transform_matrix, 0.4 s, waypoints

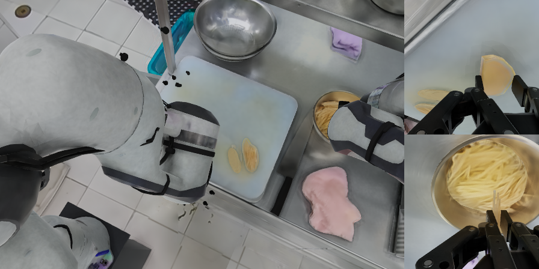R 611 -192 122, 33 12 -94, -34 94 0, 12. L 384 128 58, 33 -28 -90, 63 78 -1, 41. Camera 127 11 876, 31 15 -94, 44 -90 0
right matrix: -0.881 -0.343 0.326 0.611 -0.321 0.939 0.121 -0.192 -0.348 0.002 -0.938 0.122; gripper: 0.012
left matrix: -0.701 0.629 0.334 0.384 0.565 0.777 -0.277 0.128 -0.434 -0.005 -0.901 0.058; gripper: 0.041

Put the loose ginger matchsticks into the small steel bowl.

right matrix: -0.880 -0.343 0.328 0.612 -0.321 0.939 0.123 -0.192 -0.350 0.003 -0.937 0.122
left matrix: -0.718 0.620 0.315 0.384 0.567 0.784 -0.252 0.133 -0.403 -0.002 -0.915 0.048; gripper: 0.055
